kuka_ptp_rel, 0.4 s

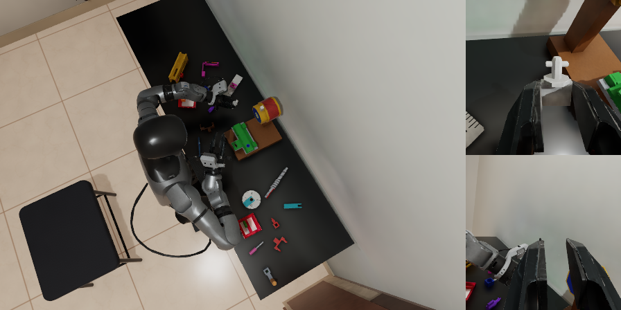R joints -41 -70 67 -56 29 -16 -37, 196 9 294, 55 78 30, 75 -62 23, 18. L joints -11 62 -4 -11 -71 32 -4, 333 185 95, 77 -44 -47, -34 -90 28, 26. Camera 87 -322 1257, 12 25 -96, 90 -44 0

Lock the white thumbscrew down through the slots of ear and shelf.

R: PTP_REL {A1 -1.25, A2 9.27, A3 4.31, A4 8.18, A5 -6.73, A6 -0.72, A7 -0.33}
R: GRIP(17.8)
L: PTP_REL {A1 4.34, A2 -2.51, A3 4.33, A4 -2.09, A5 -0.24, A6 -1.23, A7 -3.06}
L: GRIP(0.0)
